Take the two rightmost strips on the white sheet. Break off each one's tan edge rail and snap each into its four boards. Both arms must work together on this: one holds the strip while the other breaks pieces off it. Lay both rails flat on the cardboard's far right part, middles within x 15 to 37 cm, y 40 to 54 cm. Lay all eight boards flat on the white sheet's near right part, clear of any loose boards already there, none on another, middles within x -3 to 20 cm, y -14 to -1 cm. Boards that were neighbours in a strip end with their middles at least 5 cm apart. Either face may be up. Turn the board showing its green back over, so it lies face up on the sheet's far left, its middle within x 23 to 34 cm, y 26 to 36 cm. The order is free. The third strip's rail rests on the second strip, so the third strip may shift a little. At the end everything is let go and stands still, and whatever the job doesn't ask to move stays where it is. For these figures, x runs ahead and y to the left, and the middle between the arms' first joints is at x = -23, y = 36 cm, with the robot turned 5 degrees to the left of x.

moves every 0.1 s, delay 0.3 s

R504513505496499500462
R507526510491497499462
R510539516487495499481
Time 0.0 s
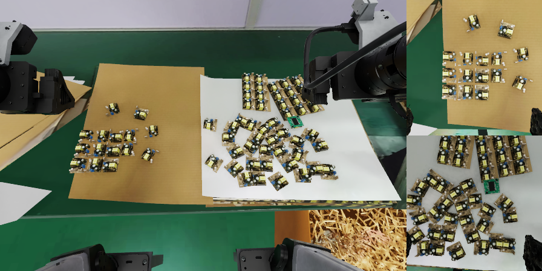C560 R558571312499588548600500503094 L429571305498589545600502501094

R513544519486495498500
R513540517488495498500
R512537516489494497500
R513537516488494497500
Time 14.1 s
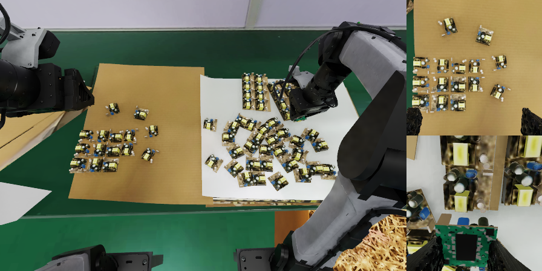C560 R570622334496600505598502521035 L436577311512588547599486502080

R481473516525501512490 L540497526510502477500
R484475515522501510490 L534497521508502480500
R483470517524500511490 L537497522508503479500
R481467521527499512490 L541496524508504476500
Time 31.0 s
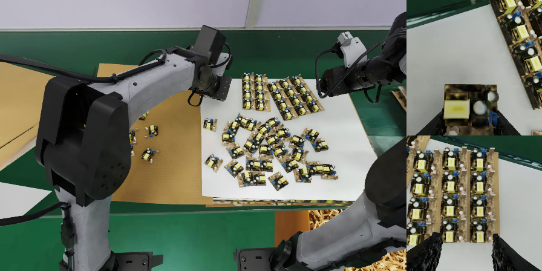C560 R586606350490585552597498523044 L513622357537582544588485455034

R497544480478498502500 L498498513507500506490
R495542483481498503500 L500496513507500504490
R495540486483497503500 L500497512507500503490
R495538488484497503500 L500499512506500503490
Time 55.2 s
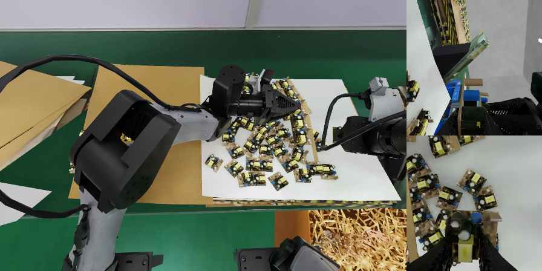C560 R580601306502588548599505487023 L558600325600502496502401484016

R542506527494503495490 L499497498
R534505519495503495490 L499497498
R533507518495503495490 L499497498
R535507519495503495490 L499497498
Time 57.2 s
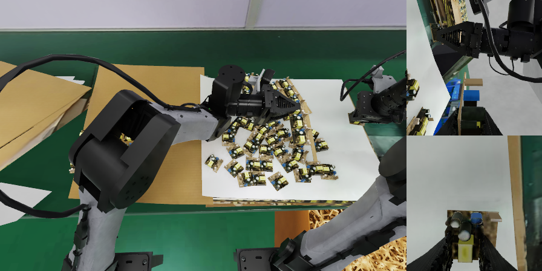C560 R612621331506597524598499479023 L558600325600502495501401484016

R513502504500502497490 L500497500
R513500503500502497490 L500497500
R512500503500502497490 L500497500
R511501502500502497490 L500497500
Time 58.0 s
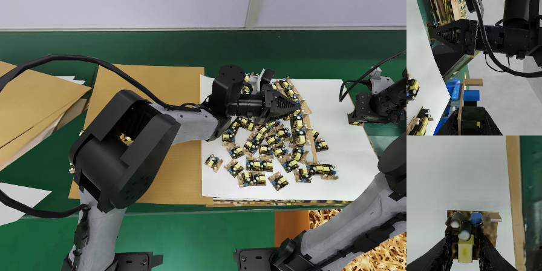C560 R613623332506597523598499479023 L558600325600502495501401483016

R510501501 L500498500
R510501501 L500498500
R510501501
R509501502 L500498500
R507501502
R504500501
R502499501
R502499501
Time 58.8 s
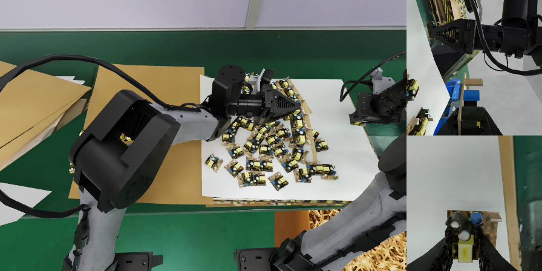C560 R614624332508597522598497478023 L558600325600502495501401483016

R502499501
R502499501
R502499501
R502499501
R502499501
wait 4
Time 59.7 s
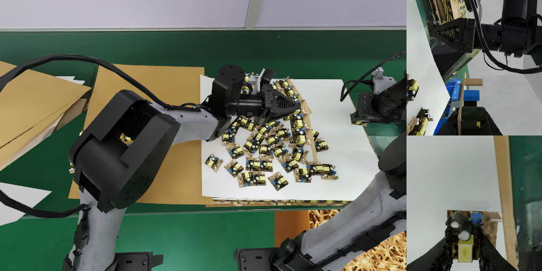C560 R615624332509597523598496478023 L558600325600502495501401483016

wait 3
R500503501
R500507501
R500510501
R499512500
R498515498
R496515496
R495517495498499502490
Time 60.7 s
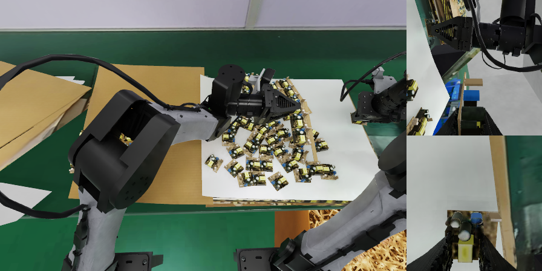C560 R616624333510597524597496477023 L558599325600502495501401483016

R495517495498499502490
R495517495498499502490
R496514495498499502490
R496512495498499502490
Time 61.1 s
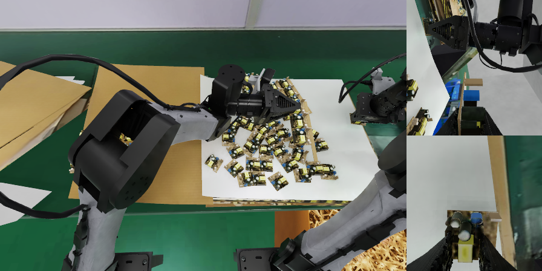C560 R617626334510596525597495477023 L558599325600502495501401483016

R495510495498499502490
R495510495498499502490
R494510495497499502490
R494510494497499502490
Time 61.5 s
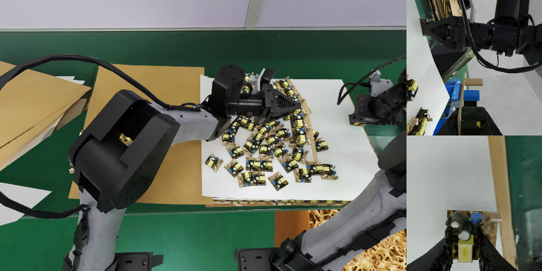C560 R617627334510596525597495477023 L558599325600502495501401483016

R494509494497499502490
R494509495498499502490
R494508495498499502490
R494508495498499502490
R494508495498499502490
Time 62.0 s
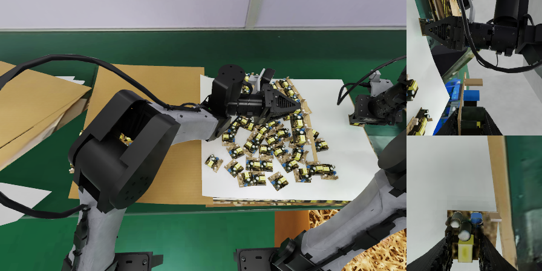C560 R617627334510596524597495477023 L558599325600502495501401483016

R494509494498499502490
R494508495498499502490
R495507495
R496505497
R496505497
R496505497
R496505497
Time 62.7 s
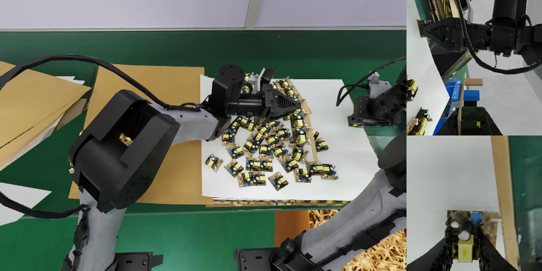C560 R617628333510597524597496477023 L558599325600502495501401483016

R496505497
R496504497
R497502498
R498500499
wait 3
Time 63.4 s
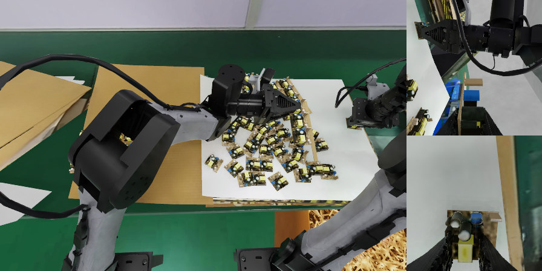C560 R616630332509597523597496477023 L558599325600502495501401483016

R499478500500499500538
R499456500500500500537
R488442490501499500529
R475440478501497501500
R462452464499497502500
R457457462500496502500
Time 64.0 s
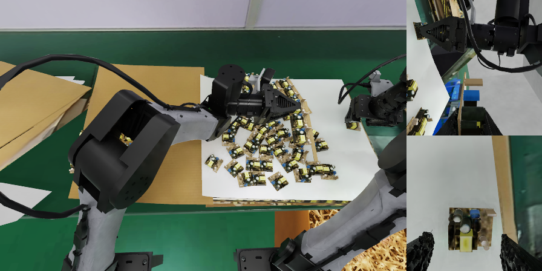C560 R616627333509597523597496477057 L558599325600502495501401483016

R458464464500495502500
R468476476500495502500
R467479478500495503500
R464479476501494503500
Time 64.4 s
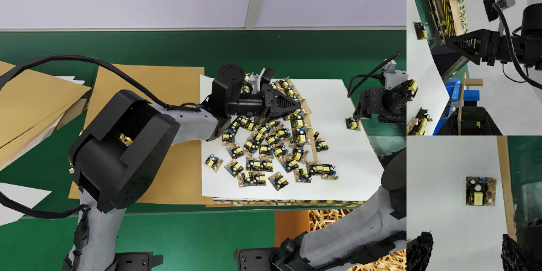C560 R610612325510596524597496477059 L558599325600502495501401483016

R459474472502494503500
R466474479503495502500
R466473479503495502500
R463477476502494503500
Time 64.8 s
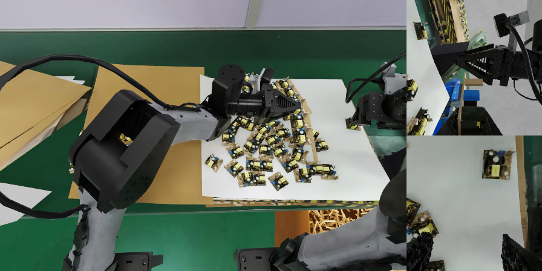C560 R604609319509597523598496479059 L558599325600502495501401483016

R458477471501494503500
R465480477501494503500
R464479478502494503500
R461481476501495504500
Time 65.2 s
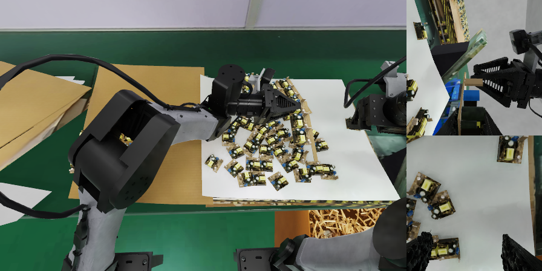C560 R595602311508596526598496482059 L558599325600502495501401483016

R455480472501494504500
R463482477501495503500
R460486482502496504500
R454492486501497504500
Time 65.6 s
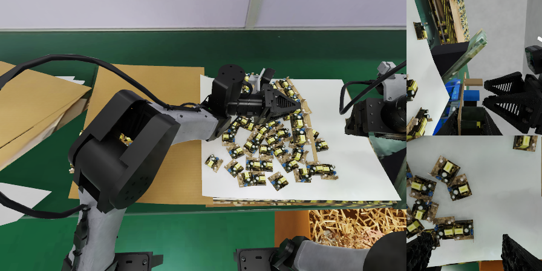C560 R588597306507596527599497485059 L558599325600502495501401483016

R447494488501497505500
R446494491501498504500
R450496494501500503500
R455500496
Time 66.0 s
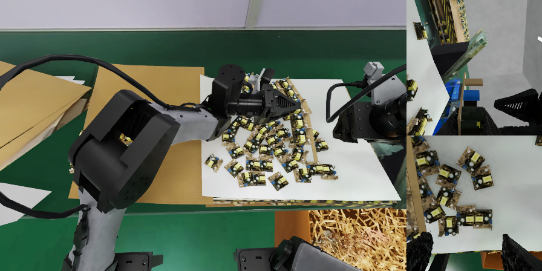C560 R575593302505596529600498492059 L558599325600502495501401483016

R471500495500504501500
R486504499501505500500
R496508502502505500500
R498510506503504499500
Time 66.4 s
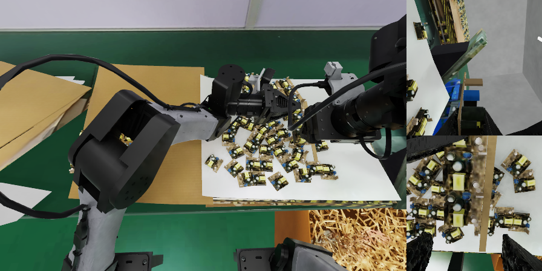C560 R560594302499596529600501499059 L558599325600502495501401483016

R497507508504502499500
R499503510505501498500
R500502509504501498500
R501503508504501498500
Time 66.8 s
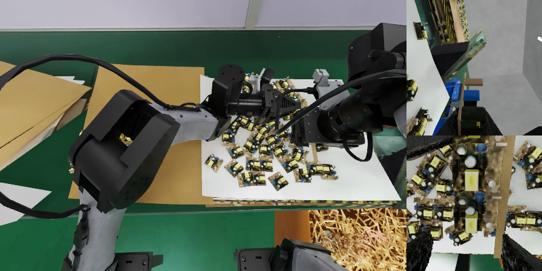C560 R556599302499596526600503496059 L558599325600502495501401483016

R500504508503501499500
R500505507
R500504508
R500503507
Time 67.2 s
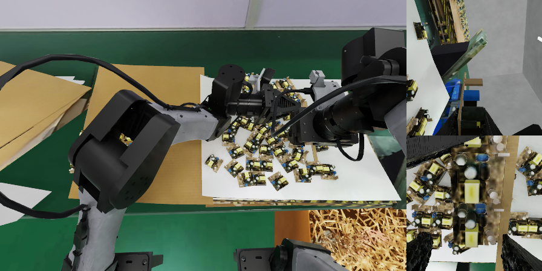C560 R556601304499596528600502495059 L558599325600502495501401483016

R500501505
R499499503
R499498502
R499498501
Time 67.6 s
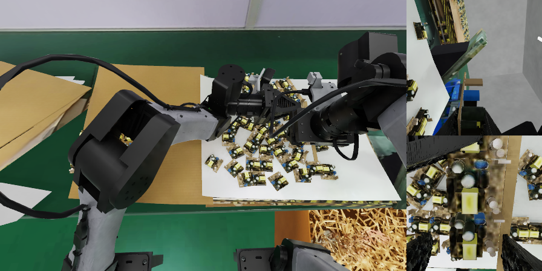C560 R556603306499596529600502495059 L558599325600502495501401483016

R499498501
R499498501
R499498501
R499498501
R499498501
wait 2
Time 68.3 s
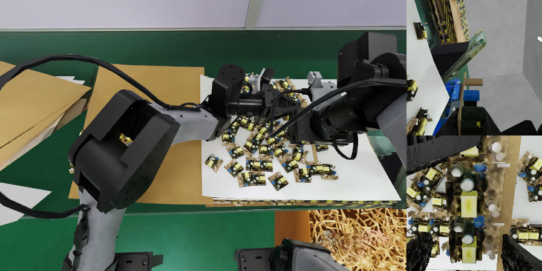C560 R556603306499596529600502495059 L558599325600502495501401483016

hold
hold
R500499500500500500460
R500499500500500500460
